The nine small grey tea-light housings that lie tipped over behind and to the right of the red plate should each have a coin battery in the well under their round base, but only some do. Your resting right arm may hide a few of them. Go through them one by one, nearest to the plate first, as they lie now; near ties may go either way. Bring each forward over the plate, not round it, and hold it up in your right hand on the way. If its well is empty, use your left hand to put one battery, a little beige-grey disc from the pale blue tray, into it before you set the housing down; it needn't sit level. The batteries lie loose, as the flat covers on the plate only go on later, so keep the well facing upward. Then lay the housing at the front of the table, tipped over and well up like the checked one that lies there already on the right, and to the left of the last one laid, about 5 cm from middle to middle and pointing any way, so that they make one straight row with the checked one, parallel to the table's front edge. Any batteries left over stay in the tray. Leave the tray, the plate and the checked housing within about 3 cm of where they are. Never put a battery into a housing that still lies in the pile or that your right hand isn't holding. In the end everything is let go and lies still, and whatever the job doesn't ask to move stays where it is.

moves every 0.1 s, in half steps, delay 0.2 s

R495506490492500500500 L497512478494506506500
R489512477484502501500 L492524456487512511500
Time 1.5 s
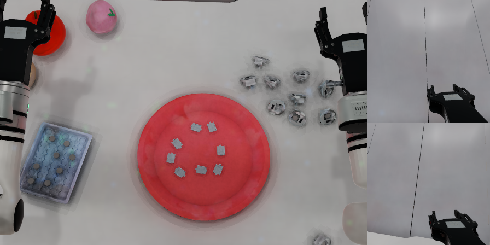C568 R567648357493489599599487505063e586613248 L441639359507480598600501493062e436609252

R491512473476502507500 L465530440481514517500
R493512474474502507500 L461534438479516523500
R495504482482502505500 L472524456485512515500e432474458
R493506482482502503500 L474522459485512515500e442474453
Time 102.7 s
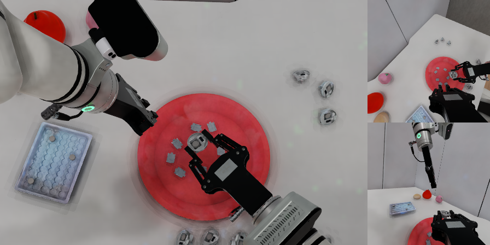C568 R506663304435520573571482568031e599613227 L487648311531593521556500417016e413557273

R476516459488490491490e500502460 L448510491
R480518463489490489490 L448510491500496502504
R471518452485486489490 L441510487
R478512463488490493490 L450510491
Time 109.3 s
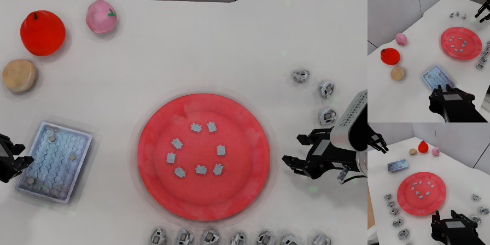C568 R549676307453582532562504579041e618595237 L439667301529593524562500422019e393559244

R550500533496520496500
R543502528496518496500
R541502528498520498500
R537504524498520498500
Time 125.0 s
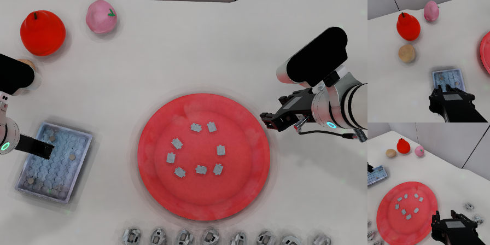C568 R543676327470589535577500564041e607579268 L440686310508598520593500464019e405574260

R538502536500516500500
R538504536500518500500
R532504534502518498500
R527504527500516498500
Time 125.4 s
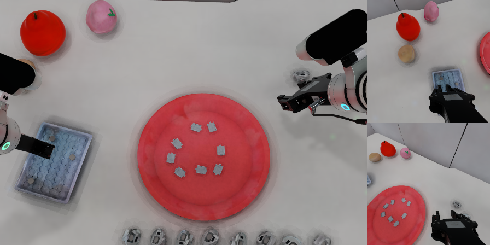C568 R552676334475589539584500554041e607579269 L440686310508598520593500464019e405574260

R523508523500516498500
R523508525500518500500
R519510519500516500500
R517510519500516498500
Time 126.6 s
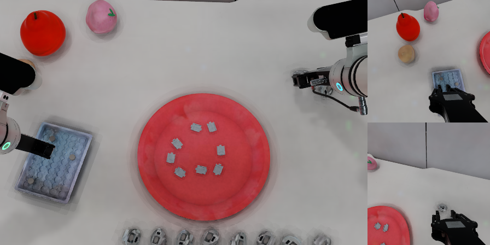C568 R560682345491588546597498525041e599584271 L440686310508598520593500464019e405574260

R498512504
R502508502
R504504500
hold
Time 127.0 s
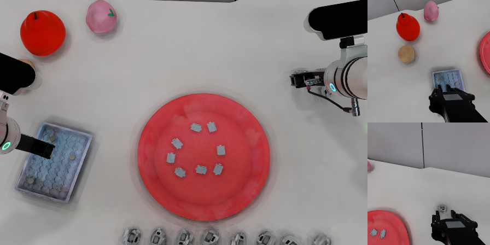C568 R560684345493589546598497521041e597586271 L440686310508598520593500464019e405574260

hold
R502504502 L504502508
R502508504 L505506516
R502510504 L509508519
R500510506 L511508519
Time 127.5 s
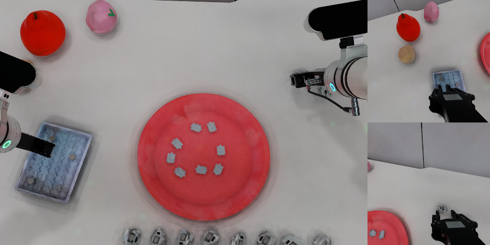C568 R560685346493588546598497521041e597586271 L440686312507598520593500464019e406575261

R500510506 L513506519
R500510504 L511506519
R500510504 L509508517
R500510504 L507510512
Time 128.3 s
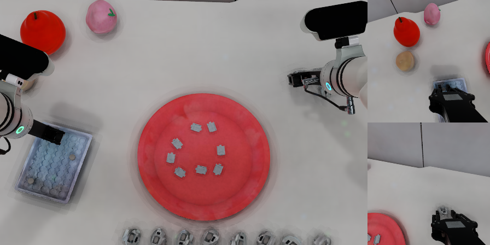C568 R560688348493588546598497521041e593588272 L443690318507598520593500464019e410578265

R500510506 L500504498
R500512506 L500504498
R500512506 L500504498
R500510504 L500504498
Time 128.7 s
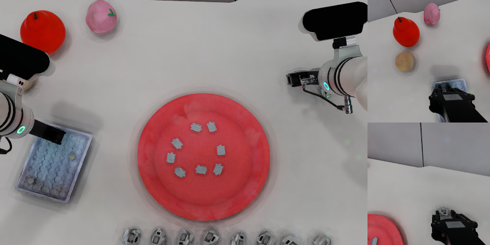C568 R559690349493588546598497521041e591589272 L443690318508598520593500464019e411579265

R500506504500502502478 L500504498500500500481
R500504502500502502478 L500502498500500500481
R500500502500500500486 L498502496500500500491
R500500500500500500488 L498502498500500500492
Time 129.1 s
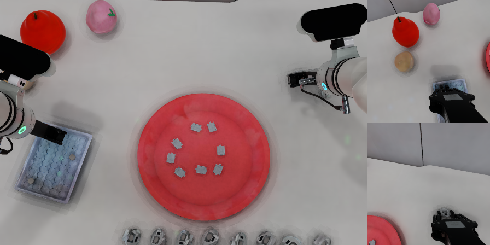C568 R559692350493588546598497521031e590590272 L443690318508598520593500463009e411579265

R500500500498500500488 L498502498498500500492
R500500500498500500488 L498500498498500500492
R502500500
hold
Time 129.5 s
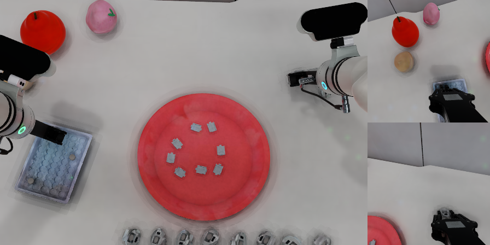C568 R559691350493589545598497521031e590590272 L443690318508598520593500463009e411579265

hold
R494478498 L500480498
R490454495 L502458498
R472440490506494502490 L520444509504512498492
R457438484508490504490 L533442514506524498492
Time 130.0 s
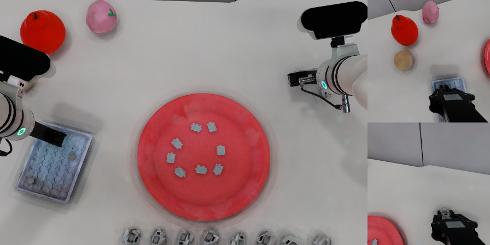C568 R558688349493589545598498520031e592588272 L444687316508598518593499463009e410577265

R444454471508484506490 L543452512504526496492
R442464471510484507490 L545458514504524496492
R457478474508488506490 L536472510502516496492
R453482473508486506490 L540474510504518496492
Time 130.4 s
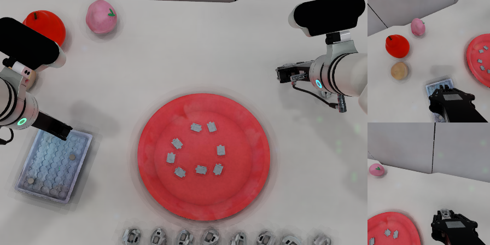C568 R548678345485585550596500528031e598585271 L451678318513597519585499448009e409572267

R445482473510486509490 L546472509504522496492
R449486475506488508490 L541474510502518496492
R448488471508486508490 L543474510502518496492
R442484471512484509490 L556472509504524496492
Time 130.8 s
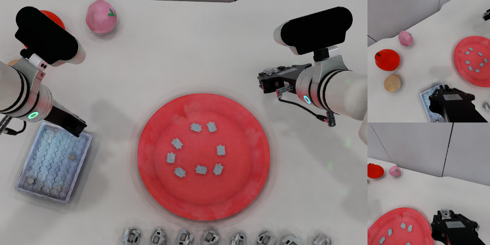C568 R538674340476582553593503537031e600588268 L459674318517597518578498437009e411570269

R455492474506488506490 L546480509504518496492
R459490478506488506490 L544480506502518496492
R453486477510484509490 L552476507502524496492
R444488471509482513490 L562472509504528494492
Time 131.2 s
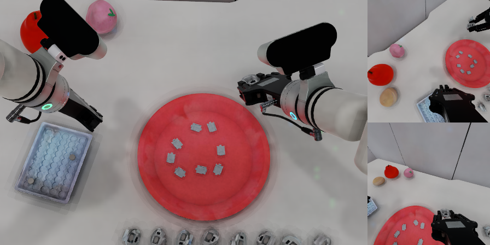C568 R530671336468577556589504545031e601591265 L466670319521596517568498427009e414569272

R449490471511482511490 L556476507504528494492
R455492474511480511490 L550478507502528494492
R457494474509480511490 L548478507502528494492
R465494480511482511490e506526468 L544480506502526494492
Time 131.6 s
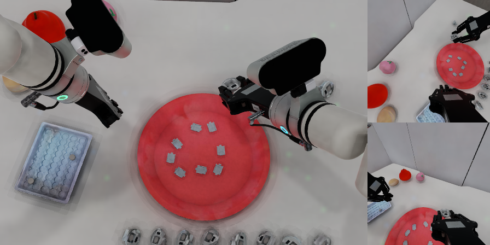C568 R519668331455569557582507557031e603595261 L477665320527595514551498414009e417568275

R469494482511482511490e504528464 L542482504502526496492
R473494484511484511490 L538482504504528496492
R475494487511484511490 L538482504504528494492
R477496487511482511490 L532486504502528494492
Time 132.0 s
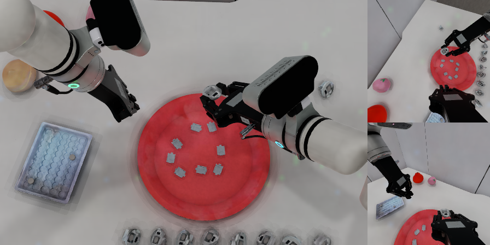C568 R512666327442560556573507568031e604599256 L484662321531594510533499405009e421569277

R479498489512482509490 L530488504502528494492
R484500491512482509490 L528488504502524494492
R484500491512482509490 L526488501502524494492
R486498491512482509490 L526488501500514496492
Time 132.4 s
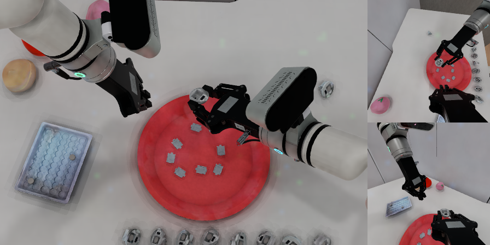C568 R507665325431550552563506578031e604599254 L489660321536593505513500401009e425569279

R486498491512484509490 L524490503
R492500496508490504490 L518492503
R492500496508488506490e489490523 L514492503
R488498493512484509490e482488531 L516492503
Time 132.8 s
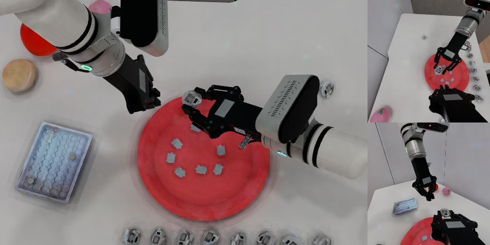C568 R505664323423542548554504584031e603599256 L492659321537593502507499400009e428569280

R494500498510486507490 L518490503
R490500497508488506490 L518492505
R492498498506494504490 L512494505
R498502500 L508496502
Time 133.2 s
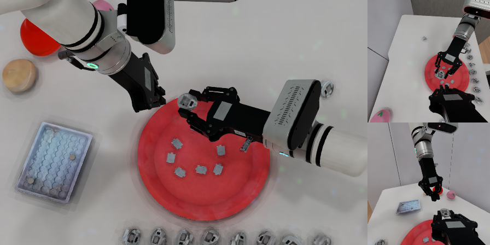C568 R502663322416534542545501589031e600598259 L494658322537593502507499400009e429569281

L504496502
L504496502
L504496502
L504496502
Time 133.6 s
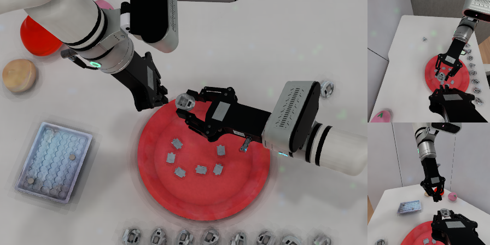C568 R502663322416534542545500589031e599599260 L495658322537593502507499400009e430569281

L504498502
L504498502
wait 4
L514504503
L528508504
L536512500
L536514500
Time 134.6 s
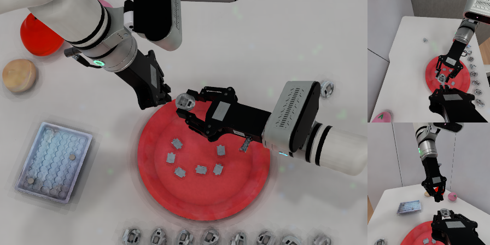C568 R502663322416533542545500589031e599599260 L498658323538593503508500400009e432569282

L530514502
L526512499
L514508499
L506506498
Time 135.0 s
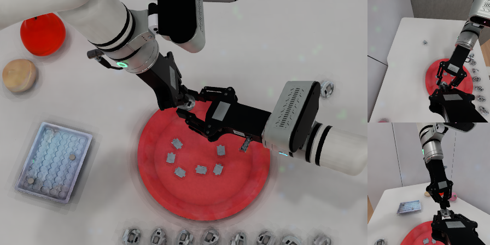C568 R502663322416533542545500589031e599599260 L504660323538593502507500400009e436571283

L500504500502502502514
L500502500502502502506
hold
hold
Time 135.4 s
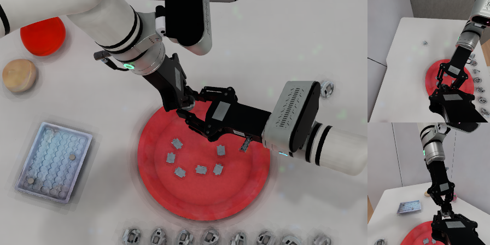C568 R502663322416533542545500589031e599599260 L505660323537593503507500400017e438571283

hold
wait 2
L488494499
L476486499
L448470499
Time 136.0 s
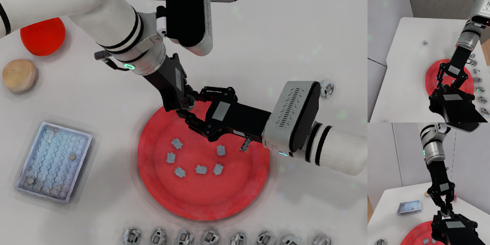C568 R502663322416533542545500589031e599599260 L504660323537593503506501400015e436570283

L428458498
L446472501
L474492503
L496498498
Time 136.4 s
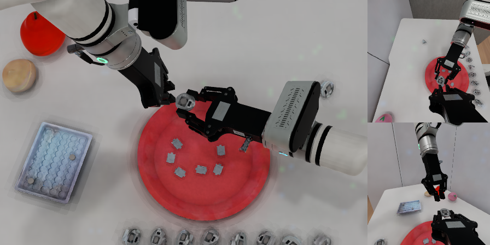C568 R502663322416533542545500589031e599599260 L495654322537593503506501400015e430567282

hold
hold
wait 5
R485506479498496494490 L480502493500496500500
R472512458499492488490 L461504486500494500500
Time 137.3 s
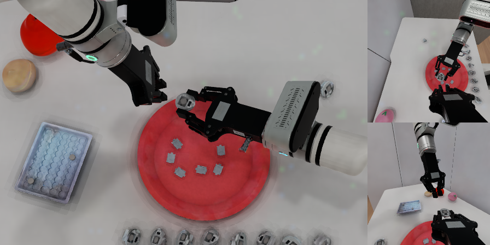C568 R502663322416533542545500589031e599599260 L494654322537593503506501400015e427566280

R459512442497486486490 L449508487500490500500
R459516440497486484490 L451508487500488500500
R470510458499490488490 L464504492500490500500
R470510458499490488490 L464504492500492500500
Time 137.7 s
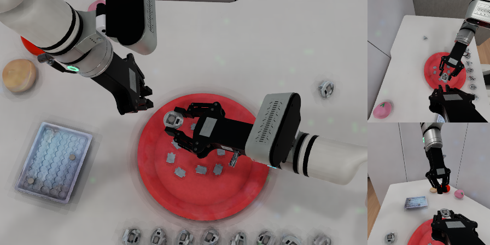C568 R495667312417543535538497593031e599598261 L487655318538593504512500401015e420566277

R465514448499488484490 L461504488502490500500
R466508454499490490490 L464504490500490502500
R466508454499490490490 L462504492500492502500
R465516448499488484490 L460504490502490500500
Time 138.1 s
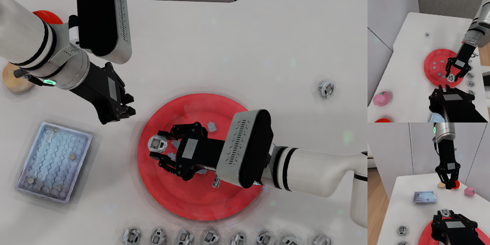C568 R489669304419550529531495595031e598597263 L480655316537593507518500402015e414565273

R466508454499490490490 L466506490500492500500
R466508456499490488490 L462506490500490500505
R463516448497486482490 L457504486500488500505
R468504460499490490490 L464504490500492502500e479484481
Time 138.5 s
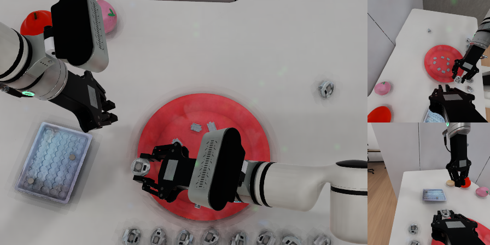C568 R484673296423559524525493597031e593597265 L474656314537592509524500403016e409564268

R474506467499490490490e473500513 L466504492502492502500e481484481
R474514461497488484490 L462500490502490500500
R463510452497486482490 L447506483500488500500
R466512454499484482490 L445506483500486500500
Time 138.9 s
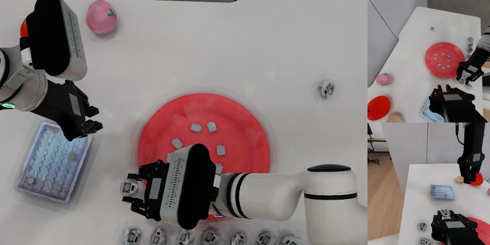C568 R478675287428567516516493598031e586595270 L466656311536593511530500405019e404562263

R470516458497484482490 L447508481500486500500
R476518467497484480490 L449508483500486502500
R479518473499484480490e435476518 L453508483500486502500
R481518477501484480490e439484509 L457508486502486500500
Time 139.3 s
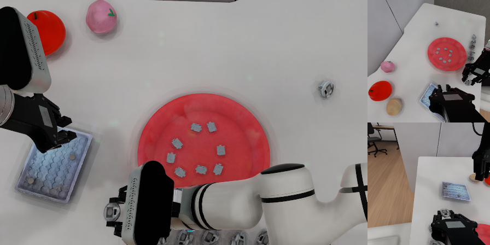C568 R472679278436577507505495600031e573591275 L456658307535593514539500408019e398560256

R483518479497488482490 L459510488500486500500
R485518483497486482490 L461510486500486500500
R491520489499486482490 L468510490500488500500
R490520493501488486490e463512486 L469512488500488502500
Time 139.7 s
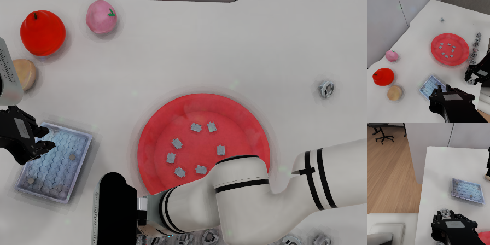C568 R470683273447585499492497600031e561587278 L449659304533593518548500412019e395559250

R494522496500494492490e487532481 L472512492500486500500
R496522494 L474512491500488500500
R498520496 L480512493500486500500e497490490
R498516498 L482514495500486502500e496492494
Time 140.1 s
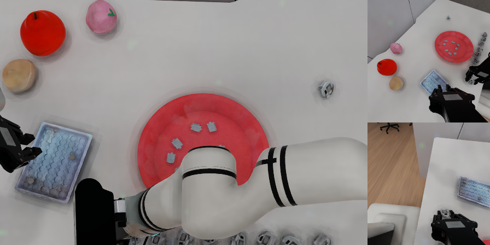C568 R468687272453588496486497599031e555587276 L443662302532593521555500417019e393558246

R500516498 L486512499502490502500
R500514498e505524486 L490512499502494500500
R500510498e507522488 L494510498
R500506498 L498510500
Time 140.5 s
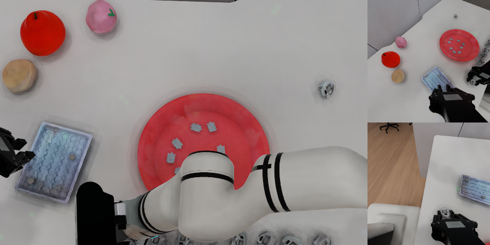C568 R468690272453588496486497599031e554590274 L440664301529593523562500421019e393558244

R500506500 L498512498
R500506502 L496514498
R498504500 L496514498
R500502500500502500514 L500510500
